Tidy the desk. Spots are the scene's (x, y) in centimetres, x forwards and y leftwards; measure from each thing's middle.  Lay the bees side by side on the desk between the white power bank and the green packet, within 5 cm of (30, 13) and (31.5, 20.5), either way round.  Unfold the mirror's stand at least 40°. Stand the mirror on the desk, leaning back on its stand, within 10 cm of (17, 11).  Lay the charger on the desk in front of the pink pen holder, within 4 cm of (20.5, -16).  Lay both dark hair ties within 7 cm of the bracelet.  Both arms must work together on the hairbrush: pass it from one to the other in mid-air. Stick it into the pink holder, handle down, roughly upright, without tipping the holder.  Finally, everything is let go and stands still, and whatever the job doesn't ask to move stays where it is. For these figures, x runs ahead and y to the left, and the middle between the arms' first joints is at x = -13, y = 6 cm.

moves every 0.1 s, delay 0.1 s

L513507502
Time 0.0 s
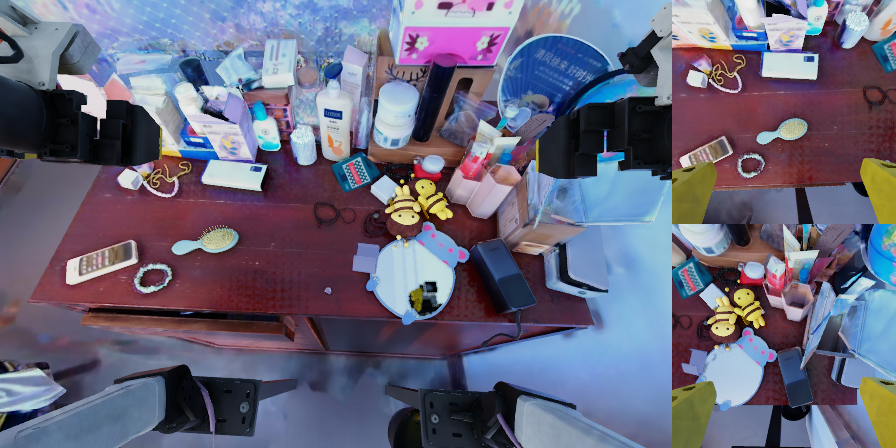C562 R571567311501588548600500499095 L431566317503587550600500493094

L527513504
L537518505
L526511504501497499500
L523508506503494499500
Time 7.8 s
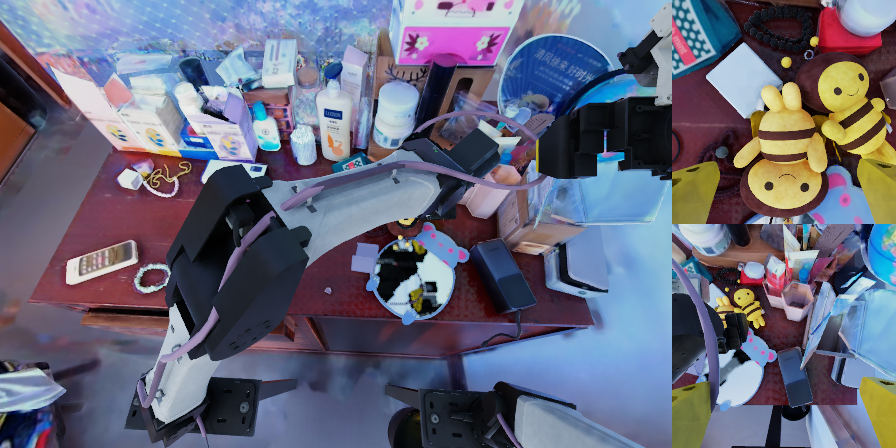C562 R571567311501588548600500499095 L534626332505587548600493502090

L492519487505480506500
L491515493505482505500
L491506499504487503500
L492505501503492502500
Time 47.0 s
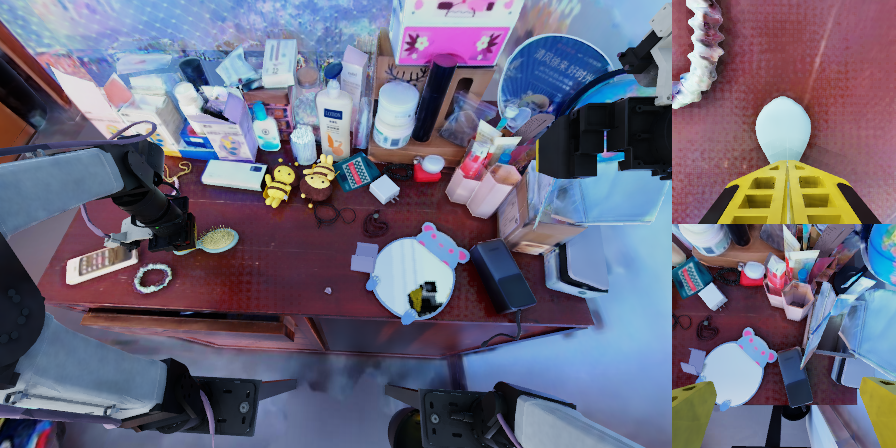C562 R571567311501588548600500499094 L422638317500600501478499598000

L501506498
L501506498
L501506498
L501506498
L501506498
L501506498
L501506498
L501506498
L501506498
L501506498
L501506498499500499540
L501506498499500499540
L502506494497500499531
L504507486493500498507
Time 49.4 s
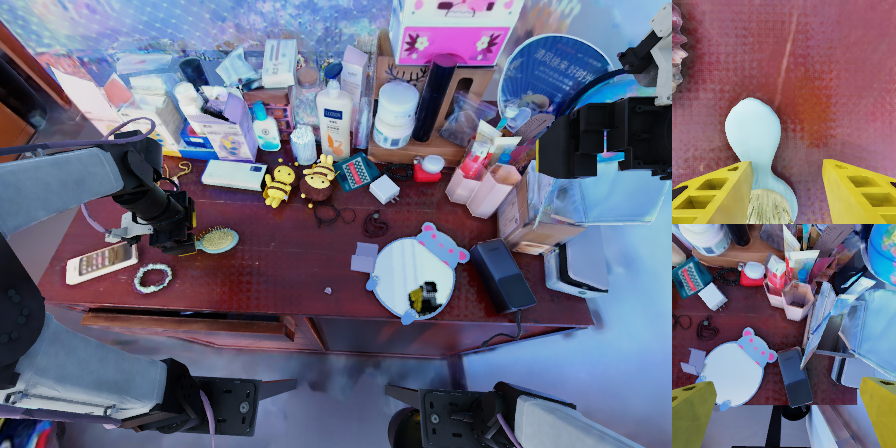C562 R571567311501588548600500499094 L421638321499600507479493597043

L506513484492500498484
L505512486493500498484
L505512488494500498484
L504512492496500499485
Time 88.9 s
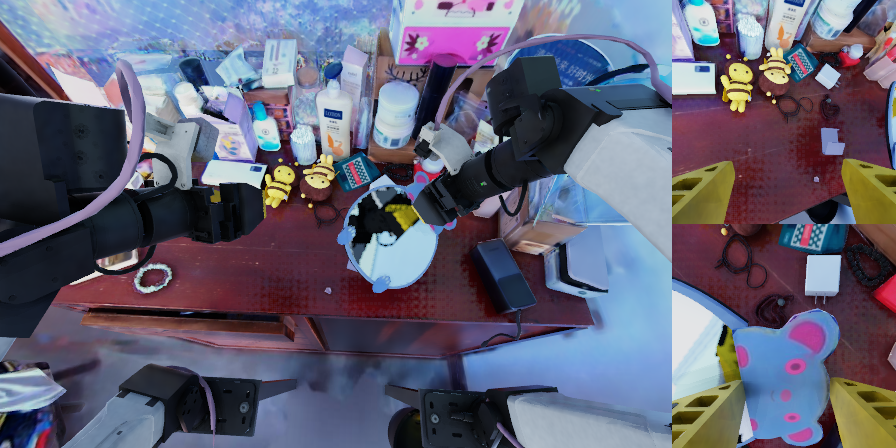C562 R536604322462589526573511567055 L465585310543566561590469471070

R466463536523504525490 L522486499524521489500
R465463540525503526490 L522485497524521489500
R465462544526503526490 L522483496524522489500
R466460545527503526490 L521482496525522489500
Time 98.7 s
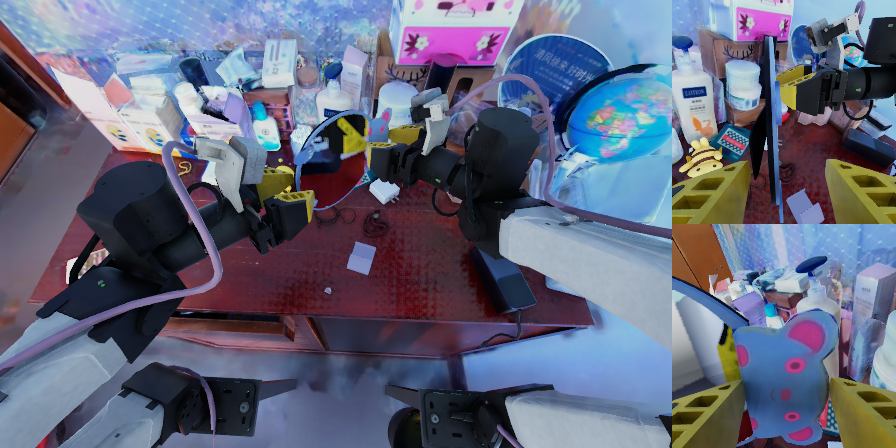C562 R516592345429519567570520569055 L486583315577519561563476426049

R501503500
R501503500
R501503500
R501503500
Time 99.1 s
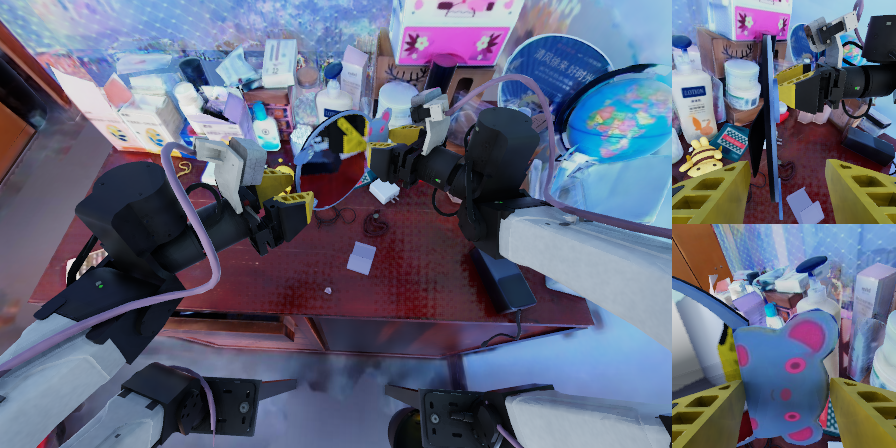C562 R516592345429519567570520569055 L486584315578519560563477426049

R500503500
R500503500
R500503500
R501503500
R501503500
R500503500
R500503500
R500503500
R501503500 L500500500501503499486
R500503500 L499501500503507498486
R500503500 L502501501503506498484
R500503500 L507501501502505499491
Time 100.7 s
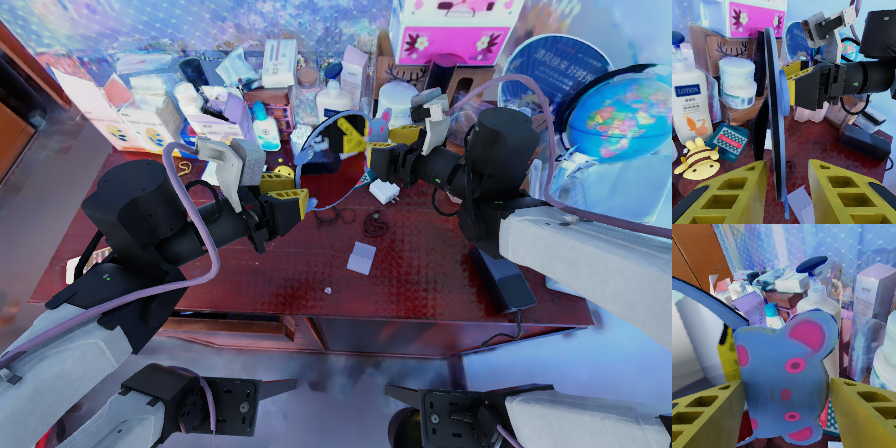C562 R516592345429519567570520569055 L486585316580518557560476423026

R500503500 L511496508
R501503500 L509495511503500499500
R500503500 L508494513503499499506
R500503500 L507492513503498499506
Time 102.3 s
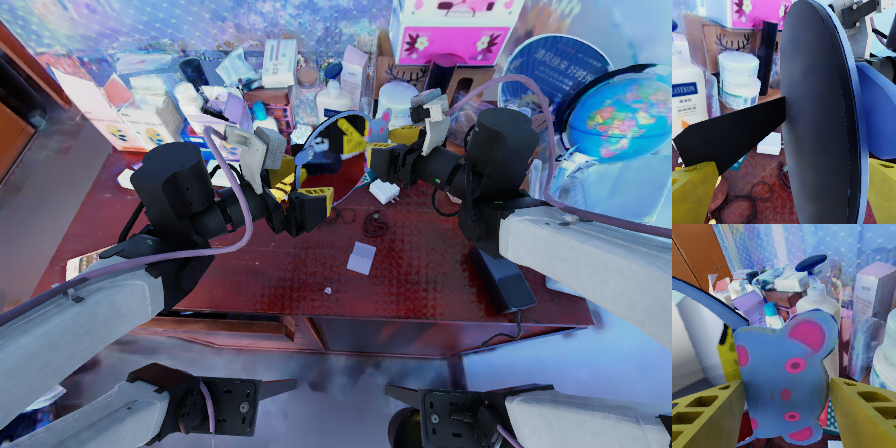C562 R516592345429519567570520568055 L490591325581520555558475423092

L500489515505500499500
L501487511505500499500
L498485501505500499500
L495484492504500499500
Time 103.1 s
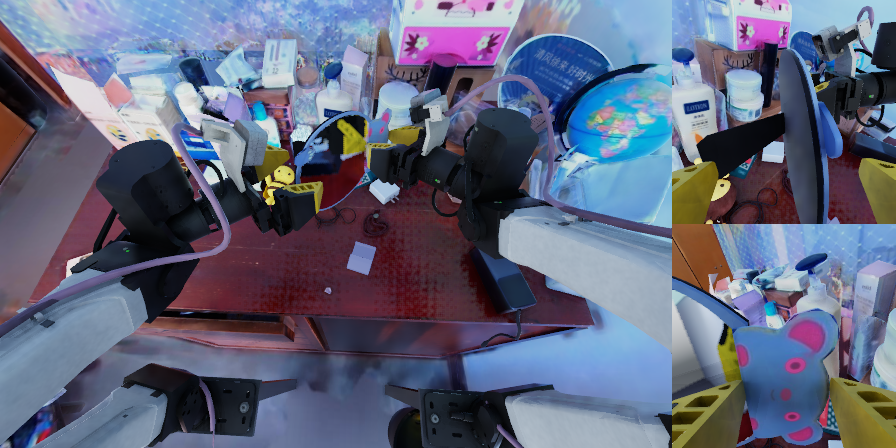C562 R515592345429519567570520569055 L486583322581514557559479422092

L493506482495501501500
L492507484495501501500
L490505483496500501500
L492503484497501501500
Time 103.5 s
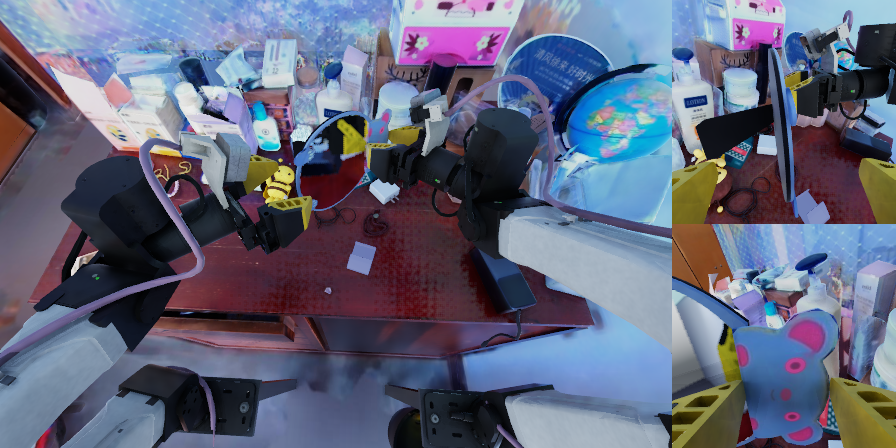C562 R515592345429519567570520569055 L483582315581514557559479422092

L495504487497501501500
L496506489496501501500
L496506490496501500500
L496505491497501500500
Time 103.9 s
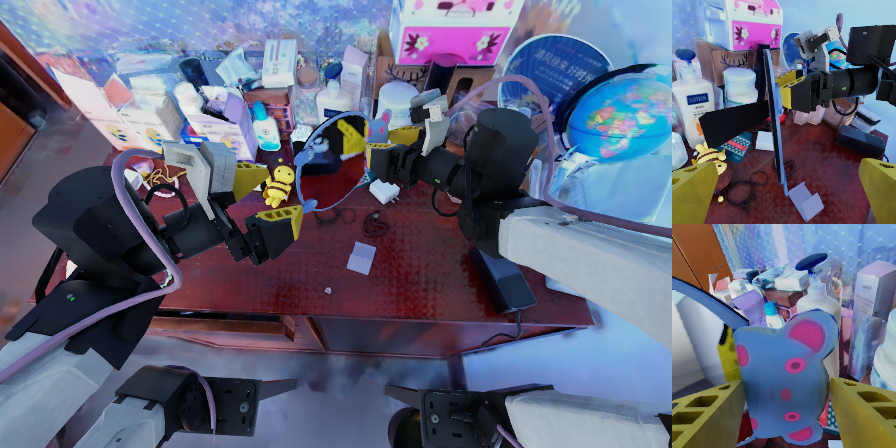C562 R515592345429519567570520569055 L480581311581515557559479422092

L496505492
L497504492
L498504494
L500504496
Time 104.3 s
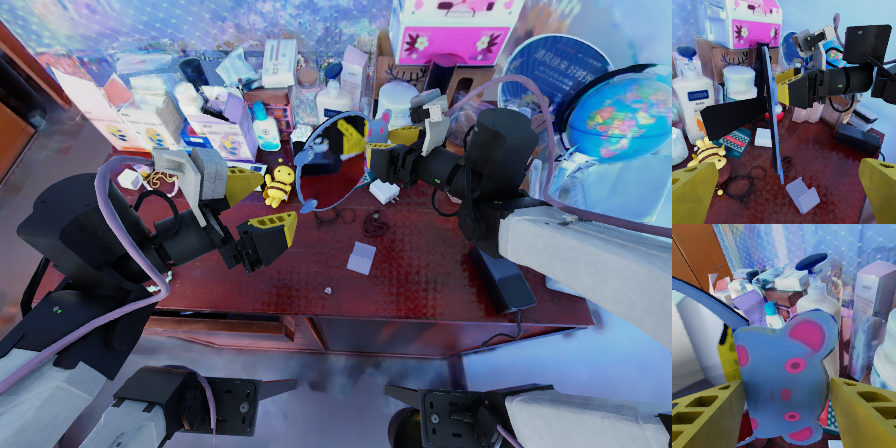C562 R515592345429519567570520569055 L479581309581515557559479422092

L501505499
L501505500
L501504500
L501504500
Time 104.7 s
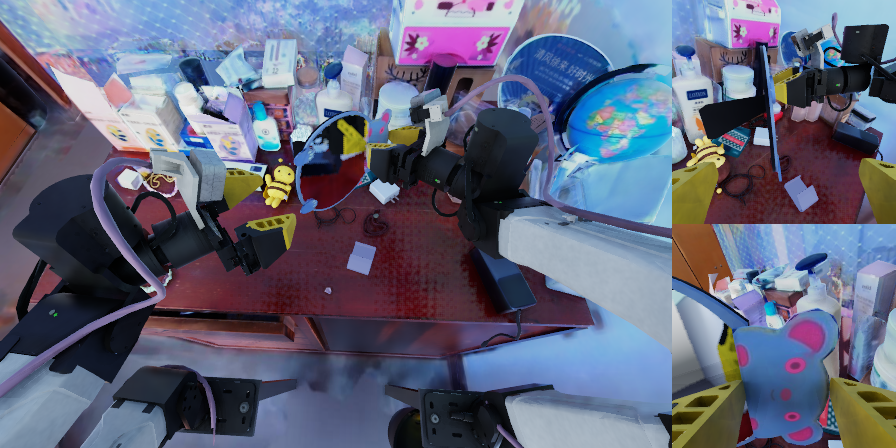C562 R515592345429519567570520569055 L479581309581515556558478422092

L501504500
L501504500
L501504500
L501504500
L501504499
L501502499
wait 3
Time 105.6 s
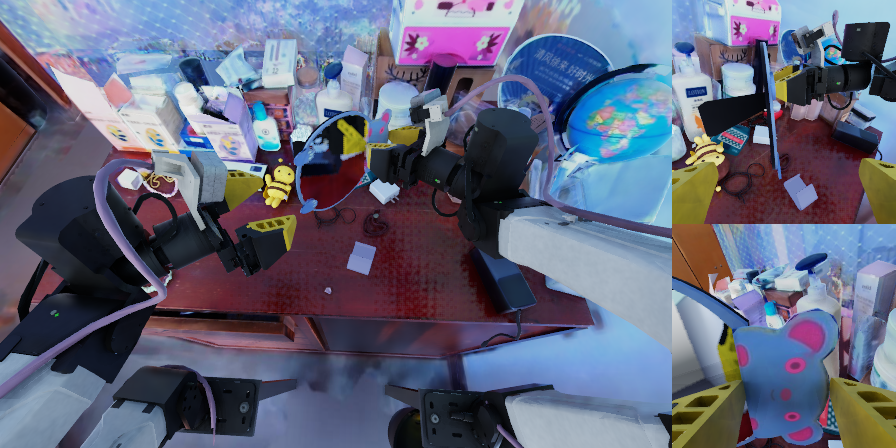C562 R515592345429519567570520569055 L479581308581515556558478422092

L485498497497496504500
L470496495494491507500
L466493494494489508500
L465488493495489510500
L465494492492490511500
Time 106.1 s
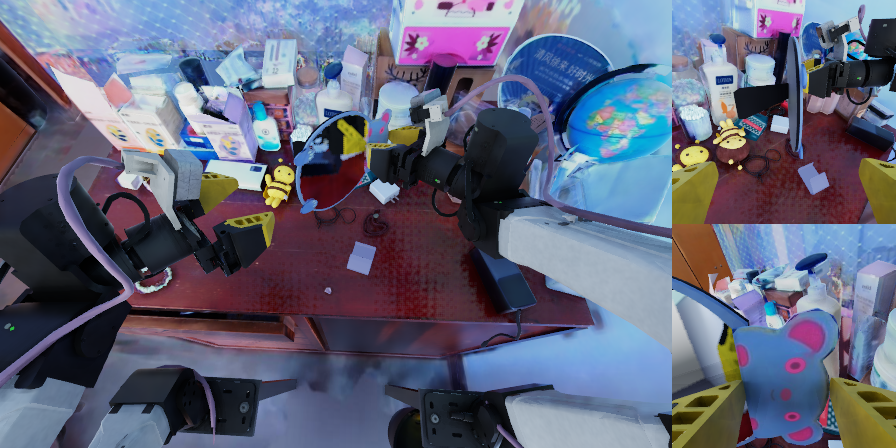C562 R515592345429519567570520569055 L470580308573522564568479430092

L468497493491491509500
R494500497502500494490 L466499496490491510500
R488500494503499487490 L465501498489491510500
R488499494504499486490 L468499499491492509500
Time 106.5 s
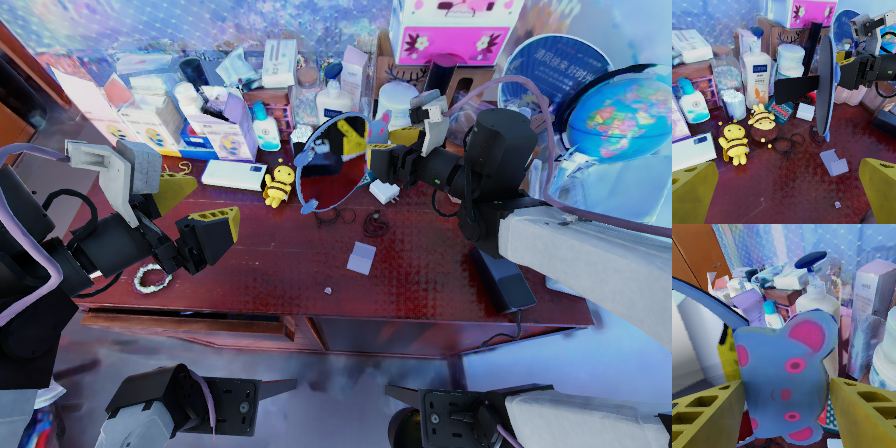C562 R515594345429522567571519568055 L457578308561534572579482441092

R485493492506498483490 L466498500492491510500
R487489492508499481490 L465498500491490511500
R488489493508499483490 L466496502493490510500
R488490493508499482490 L463496503492489511500
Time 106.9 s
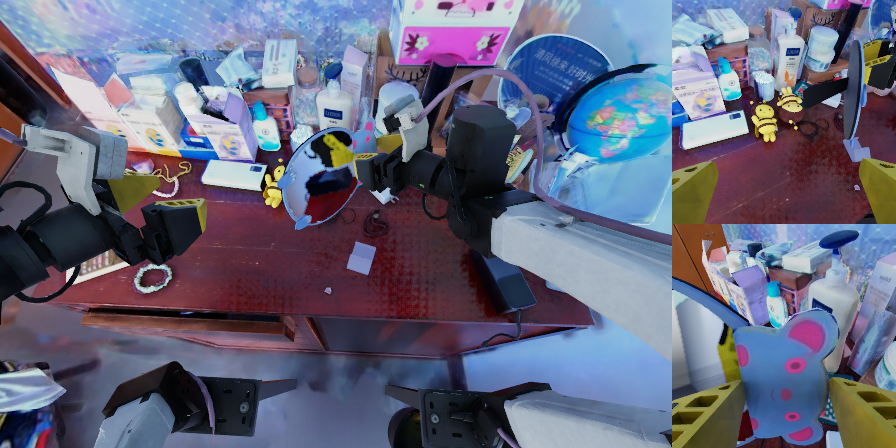C562 R510595343431531565570505571055 L446578310549545575586485452092

R488493493507499480490 L460497503491488512500
R490492493507500482490 L463495503492489511500
R488490492508499480490 L476497501495492509500
R487490491509499478490 L489500498497496505500
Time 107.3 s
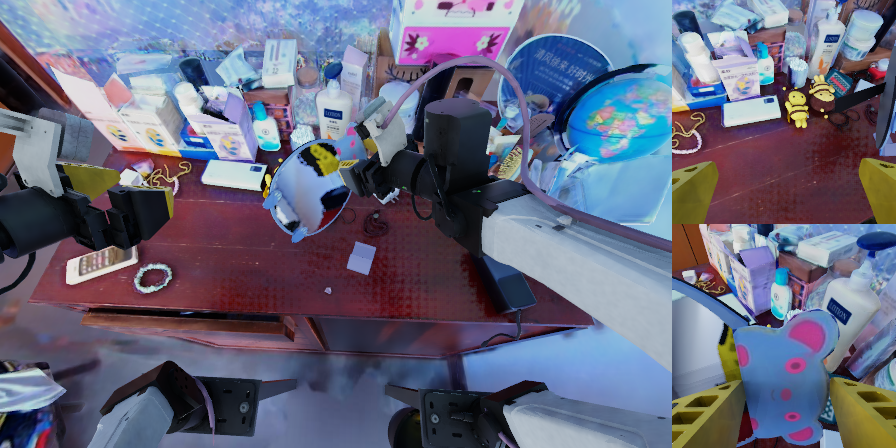C562 R504596340436541565567489573055 L434577312536555575593489464092

R484490490509499475490 L496498497498498503500
R483490489510499474490 L497496498
R485491490510499473490 L497495499
R488492491510500472490 L497494500
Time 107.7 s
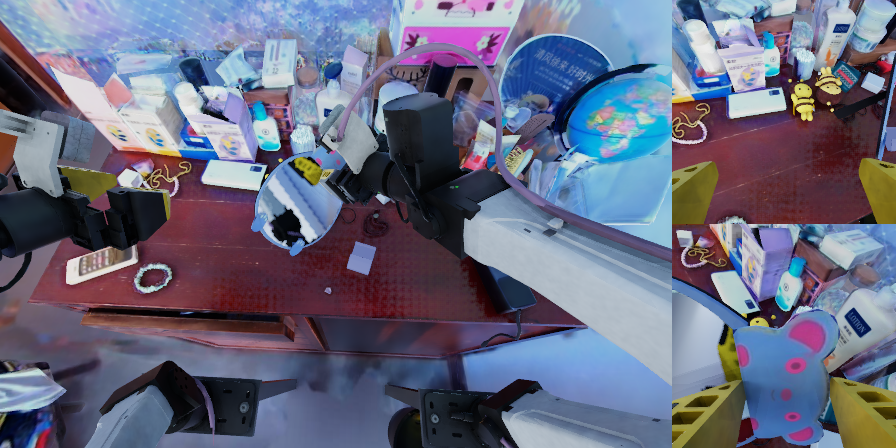C562 R497595337443551565559469575055 L433579311534558574593490465092

R488493492509500472490 L497494500
R488496492508500471490 L497493500
R488501493507500471490 L497493500
R489504492507501470490 L497493500
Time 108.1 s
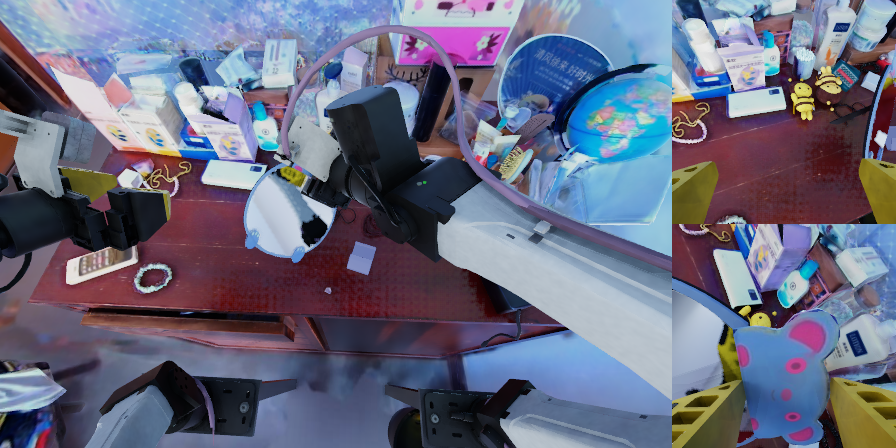C562 R489592333454558568545449574055 L433579311534558574593490465092

R490503492508501470490 L497493500
R490501492508501470490 L497493500
R490498493508501471490 L497494501
R490497494509501471490 L498497500
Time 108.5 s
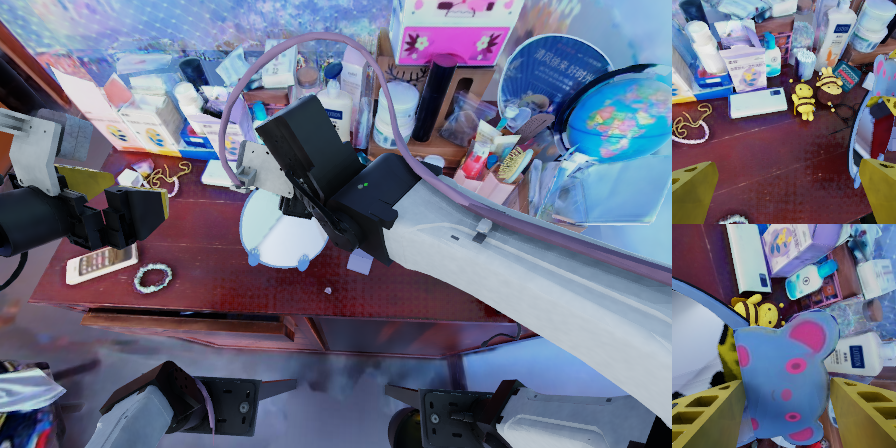C562 R482594329468564570525435571055 L433577311533558574593491466092

R491498493509500470490
R492500492509500470490
R494505492507501474490
R496509493506502478490
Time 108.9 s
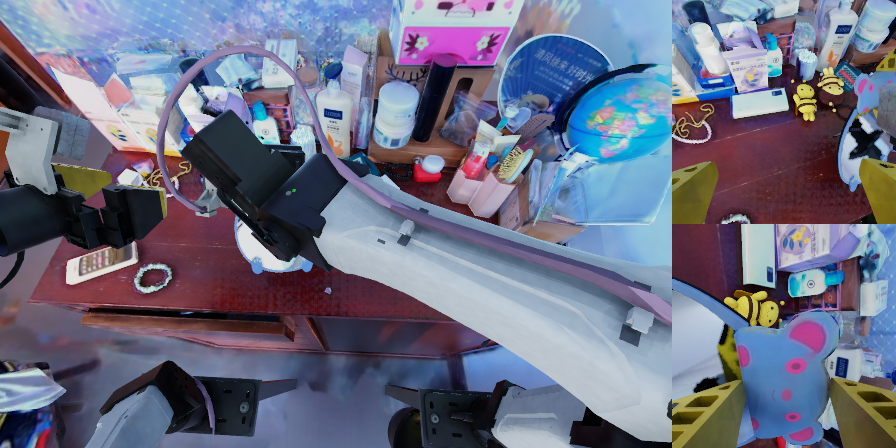C562 R474594326482565574505426567055 L433577311533558575594491466092

R499514495505503484490
R501515496504503489490
R501513497504503493490
R503508498503502496490
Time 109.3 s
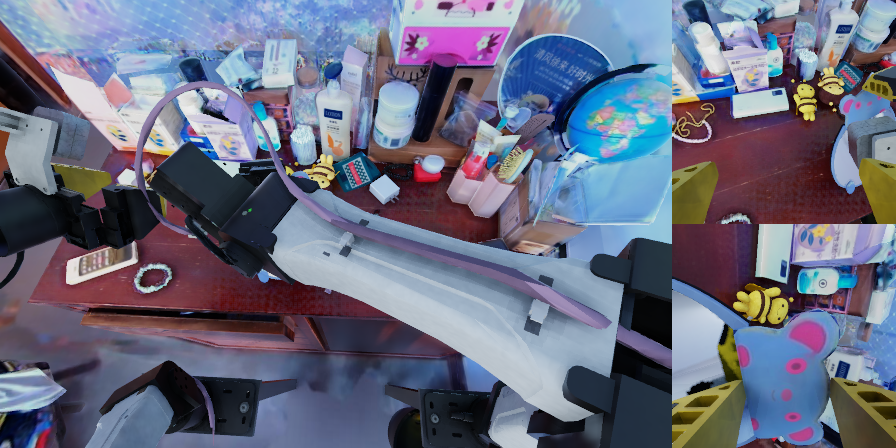C562 R471599324490565575494424565055 L432577311532558575594491466092

R503509499503502497490
R503512499502502497490
R502513499502502497490
R502511499502502497490
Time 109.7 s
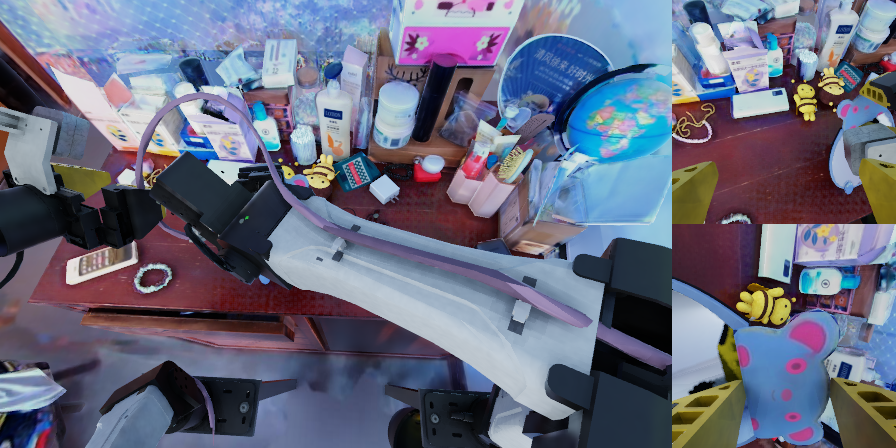C562 R471600324491564576493423564055 L432577311532558575594491466092

R503510499502502498490
R504510499502503498490
R505511499502503498490
R505511500502503498490
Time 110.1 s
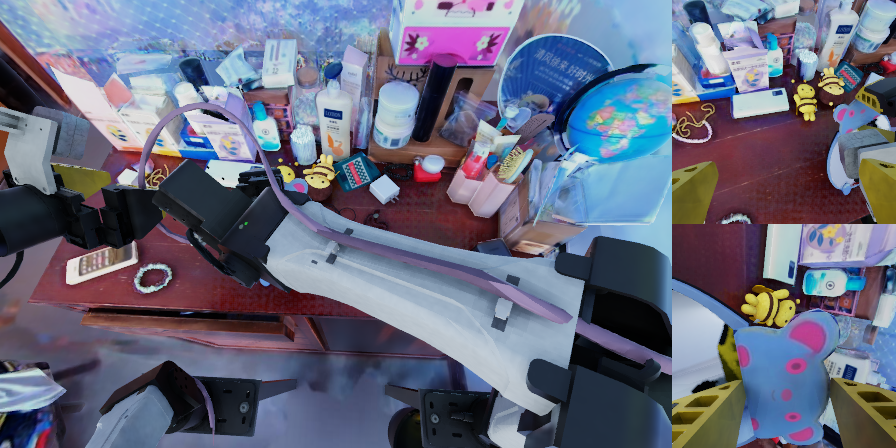C562 R470603323491564576493424564055 L432577311532558575594491466092

R505510500502502498490
R504507500502502498490
R504506500502502498490
R505507499501502497490
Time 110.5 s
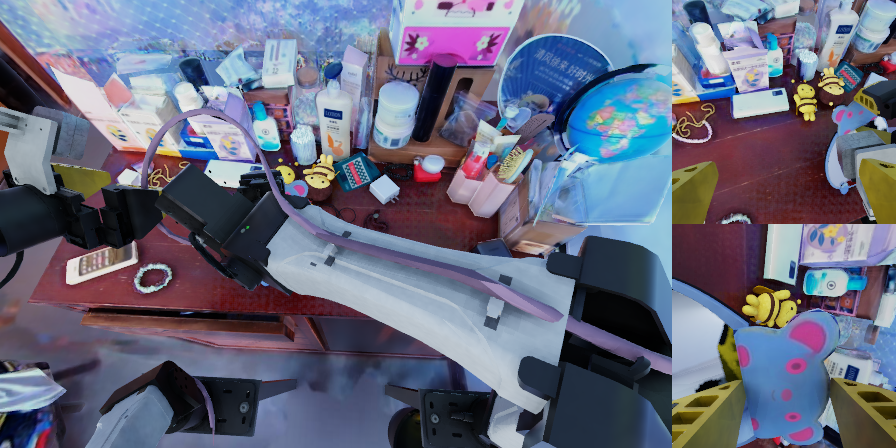C562 R470604324491564576494423563055 L432577311532558575594491466092

R505506499501502497490
R505506499501502497490
R505506499501502497490
R505506499501502497490
R505506499501502497490
R505506499501502497490
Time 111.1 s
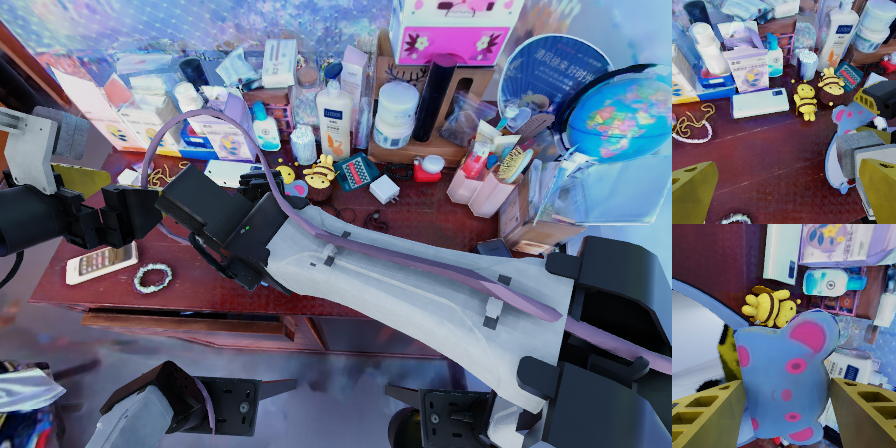C562 R470604324491563577494423563055 L432577311532558575594491466092

R505506499
R504506499
R504506500
R504506499
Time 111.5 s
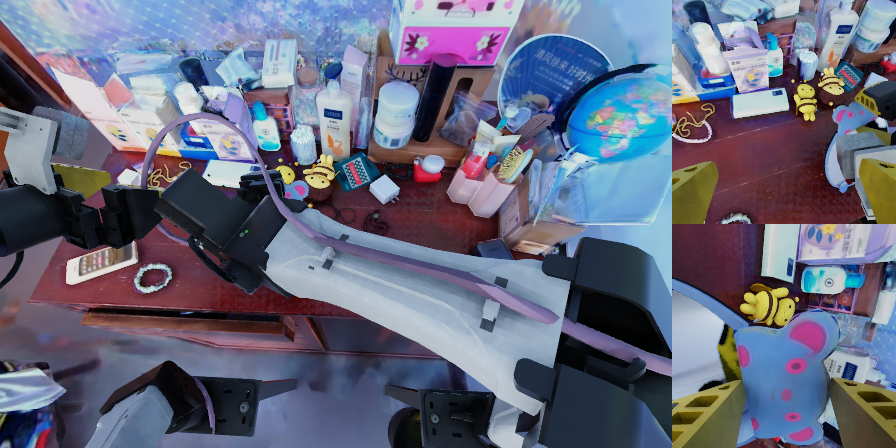C562 R470604324493562578494422562055 L432577311532558575594491466092

R504506499
R504506499
R503506499
R503506499
R503506499
R503506499
R503506499
R503506499
R503506499
R503506499
R503506499
R503506499498500498516
R503506499498500498516
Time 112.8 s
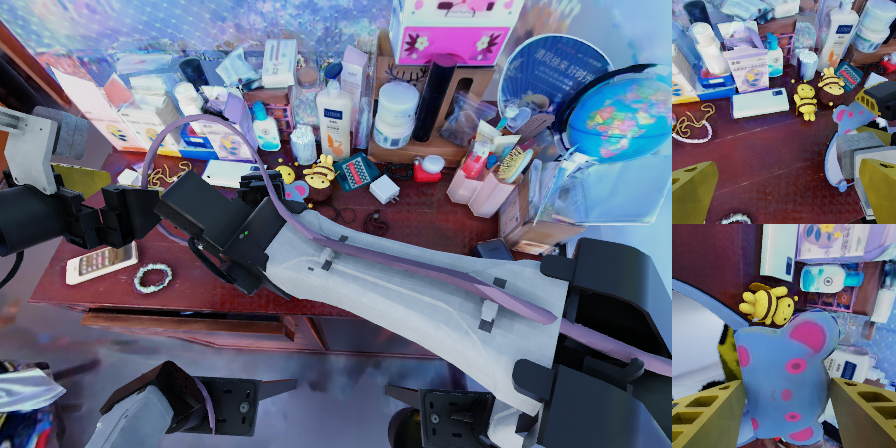C562 R470604324493562578494421562055 L432577311532558575594491466092

R502505499498500498514
hold
hold
hold
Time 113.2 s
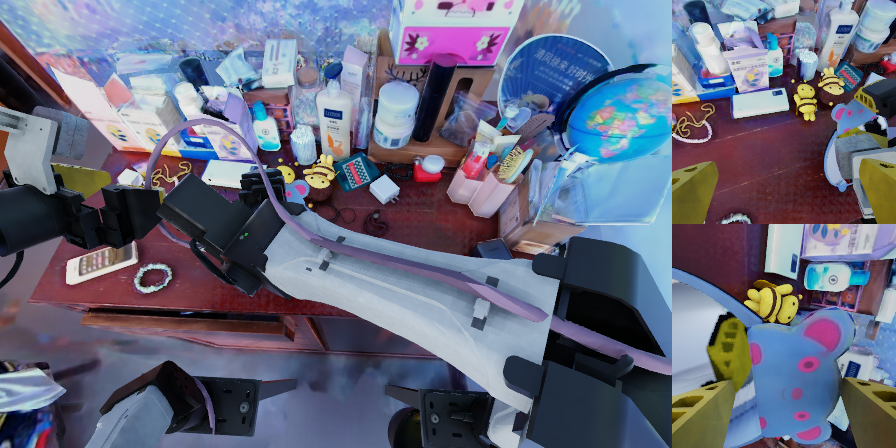C562 R471605323494563578493422562069 L432577311532558575594491466092

R501494495
R501489490
R502483486
R503477483
R508467477
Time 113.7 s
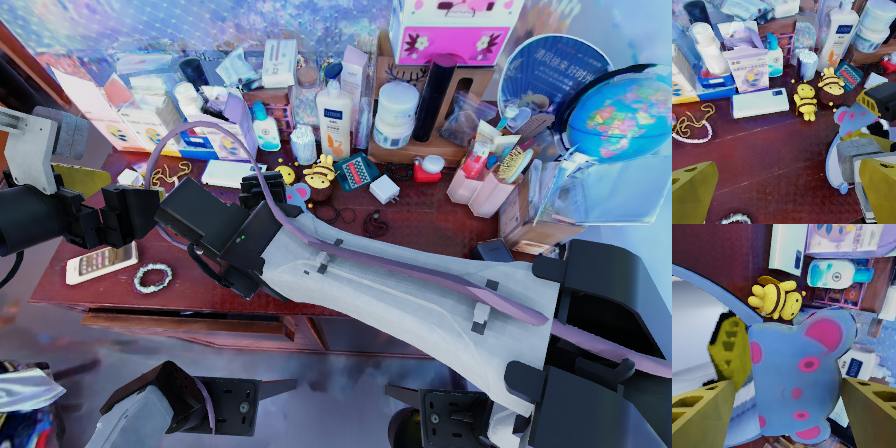C562 R472605322496563577492423563069 L432577311532558575594491466092

R514458472500499503500
R523461484497504509500
R531468499494509514500
R537482513490513517500
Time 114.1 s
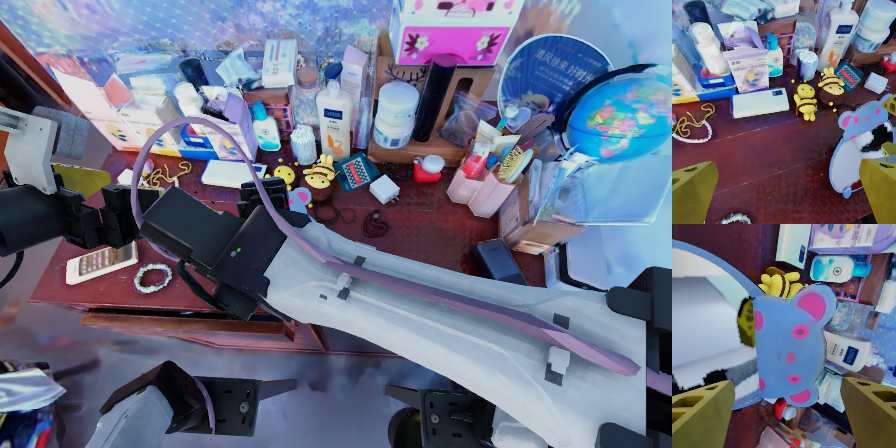C562 R475599315497566575492425565069 L432577311532558575594491466092

R540494520487515518500
R528496514489510515500
R523496511489509516500
R523495512489509518500
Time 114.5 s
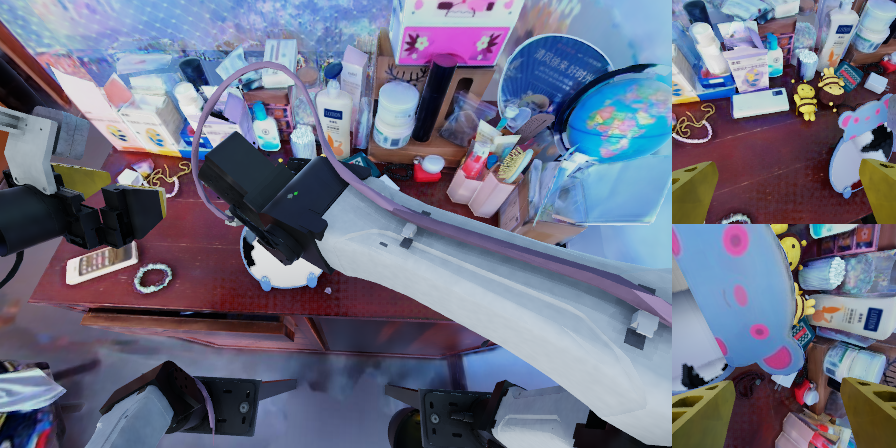C562 R488600322502574568512433573069 L432577311532558575594491466092

R518492509492507517500
R523492513492510517500
R523494513491510518500
R516493510493507516500
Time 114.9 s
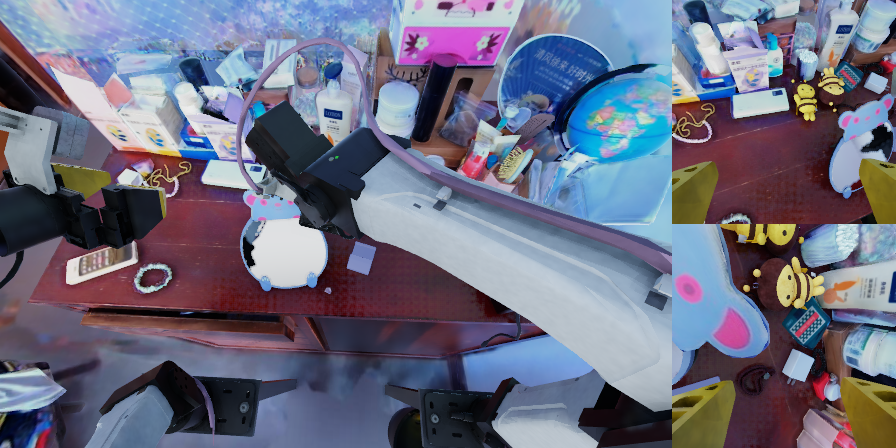C562 R497603327501581559528443578069 L432577311532558575594491466092

R519495513492509517500
R519498514491509518500
R513497510493507516500
R516501514492509516500
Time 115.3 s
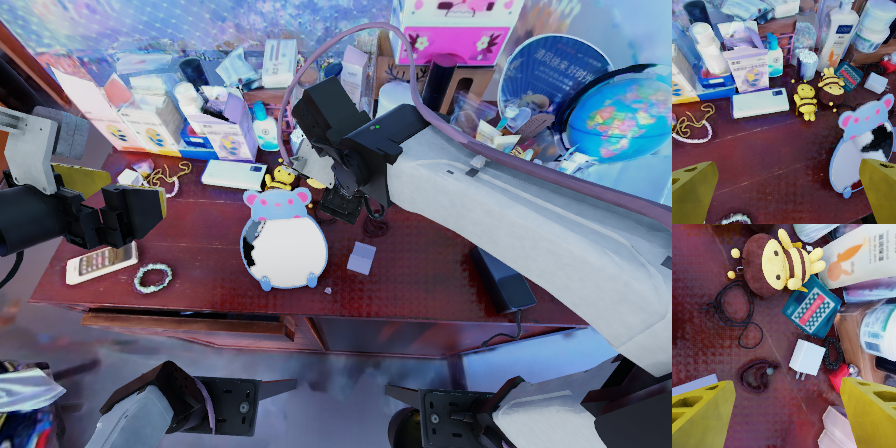C562 R506606332498586551544455578069 L432577311532558575594491466092

R516506515491509517500
R510505512492507515500
R514507516491508515500
R514506518491509517500
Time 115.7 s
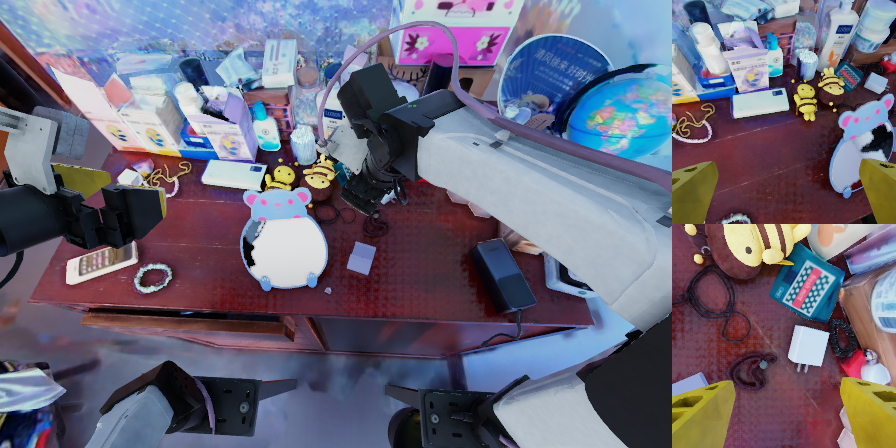C562 R515611336495591542558468575069 L432577311532558575594491466092

R508502516494507515500
R512502519493509516500
R513502520493509517500
R507499518495507516500
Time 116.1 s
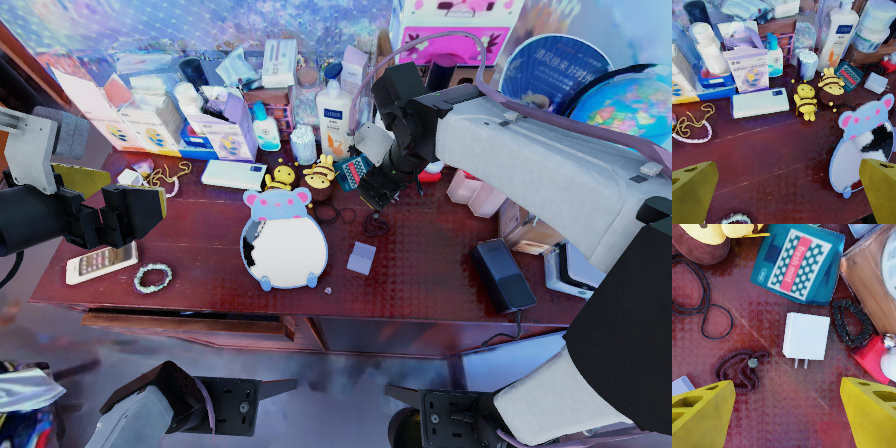C562 R522617340490594533569483571069 L432577311532558575594491466092

R508504516496507514500
R502505513497505513500
R499505514498503512500
R495504514500501510500
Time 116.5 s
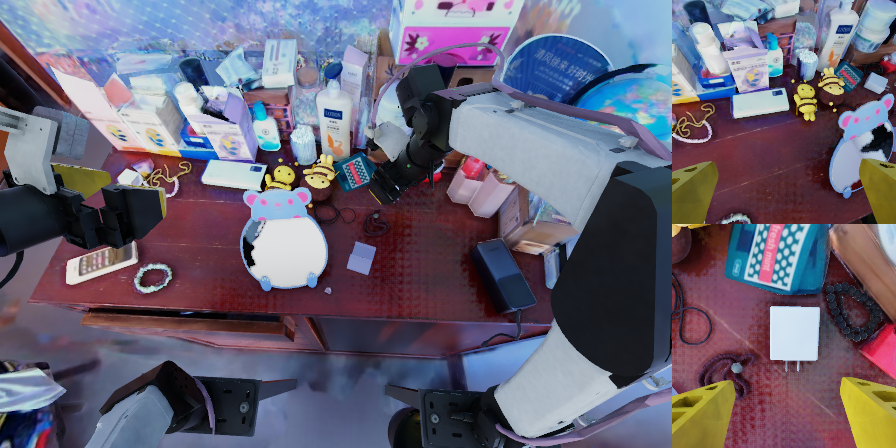C562 R527623343484595525576496564069 L432577311532558575594491466092

R494500515503501508500
R491496514506500507500
R490495513506499506500
R491498511505499505500
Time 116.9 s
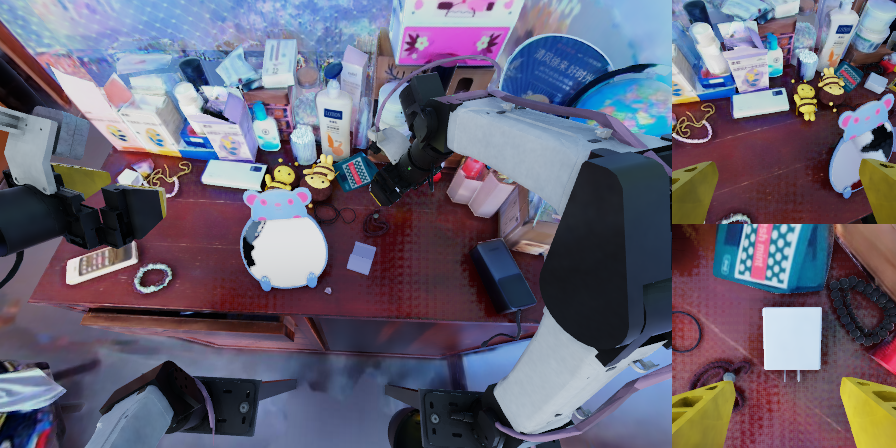C562 R527627345481595524578500563069 L432577311532558575594491466092

R493501508504498505500
R493503506503498504500
R493503506503498504500
R493500507503498504500
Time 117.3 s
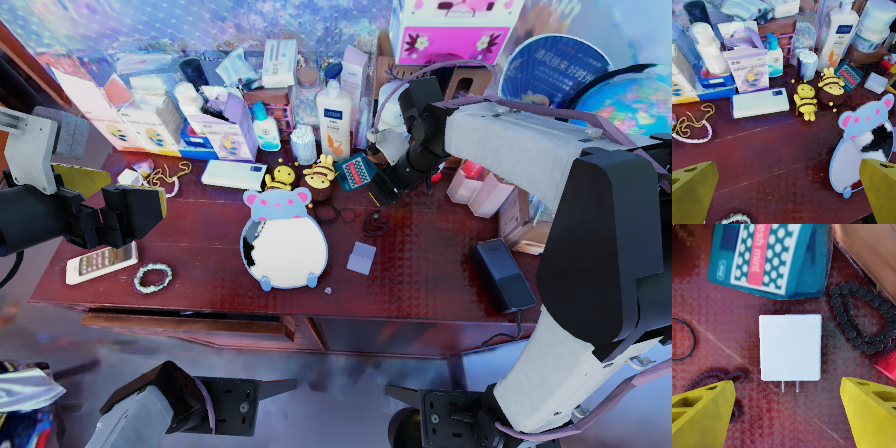C562 R527629346481595524578500563069 L432577311532558575594491466092

R493497506504498504500
R493495505504498504500
R494493505503498504500
R494492505503499504500
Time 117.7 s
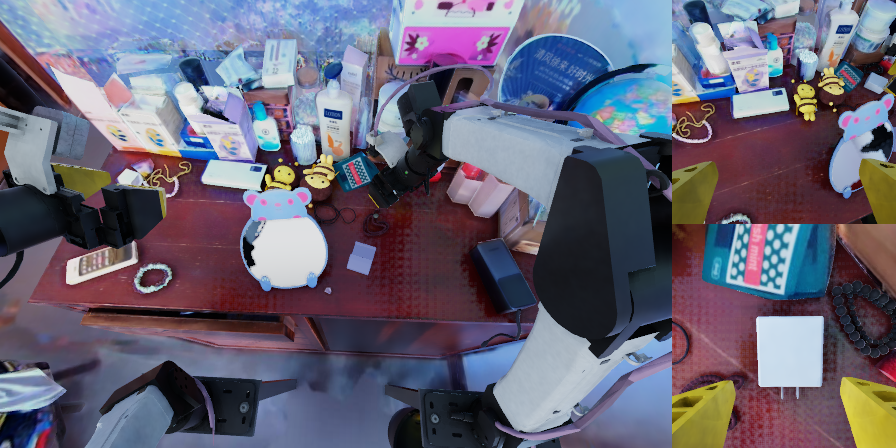C562 R527631346481595524578500563069 L432577311532558575594491466092

R493491506504498504500
R493491506504498504500
R493491506503498504500
R494491505503498504500
R494491505503498504500
R493491505503498504500
R493491505503498504500
R494491505503498504500
R494491505503498504500
R493491505503498504500
R493491505503498504500
R493491505503498504500
R494491505503498504500
R494491505503498504500
R494491505503499504500
R495492505503499503500
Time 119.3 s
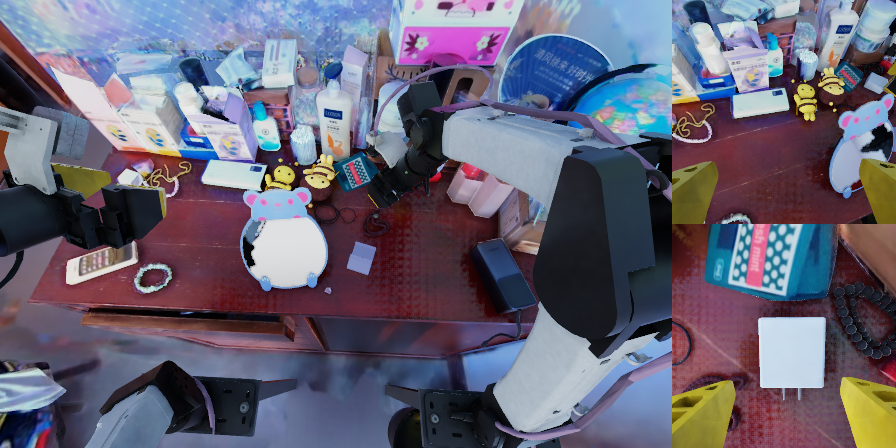C562 R527631346480595524578500563069 L432577311532558575594491466092

R495492505503499503500
R495492506504499503500
R495492506503499503500
R496492505503499503500
R496492505503499503500
R496492505503499503500
R494500508503500503500
R493506510503500503500
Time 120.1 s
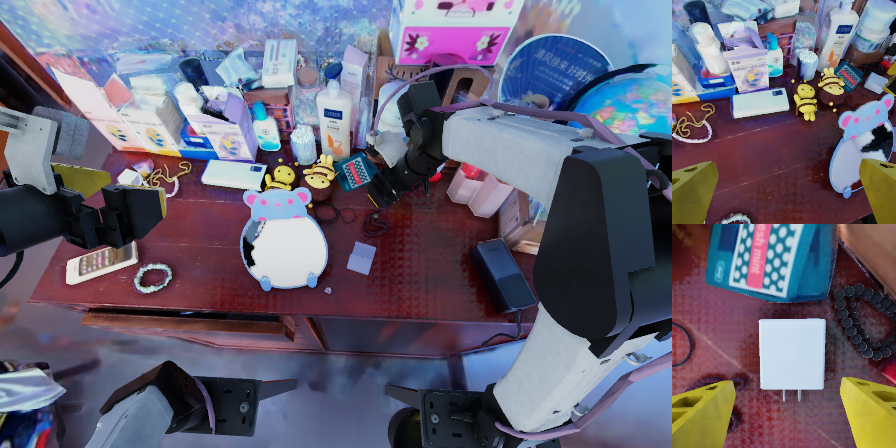C562 R527631346480595525578500563069 L432577311532558575594491466092

R493507510503501503500
R494509510502501503500
R495507509503501502500
R495506509503501502500
